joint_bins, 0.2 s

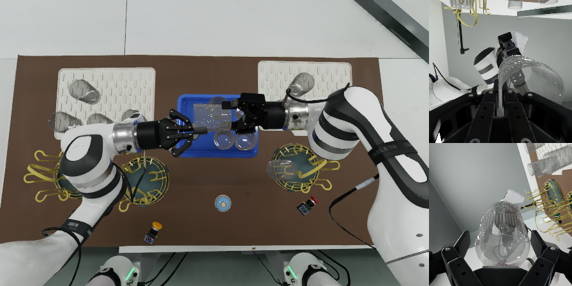R joints 12 15 -1 -108 96 99 -11, 584 -28 317, -1 100 0, -38 0 -92, 87. L joints -17 4 -4 -121 -102 108 -55, 544 20 318, 8 -100 -1, 100 8 -4, 7. Camera 449 -1 856, 12 -2 -99, -1 -100 2

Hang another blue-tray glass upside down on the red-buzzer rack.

128 129 128 130 127 126 129 139 128 128 128 128 128 128 128 1
